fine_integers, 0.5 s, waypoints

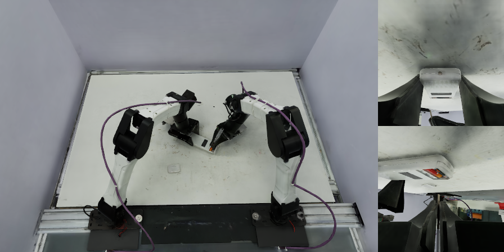R 284 -83 61, -28 47 -84, -79 -61 -8, 2. L 340 6 15, -7 -15 -99, 87 -49 1, 54. Camera -170 19 950, 52 0 -85, -2 -100 -2
28431,-8258,6052,-24769,11846,6716,228,34010,617,1485,26218,15373,-2172,5370

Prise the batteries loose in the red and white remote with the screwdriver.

28847,-8943,4942,-25389,11901,6529,0,34011,594,1509,26210,15368,-2189,3530
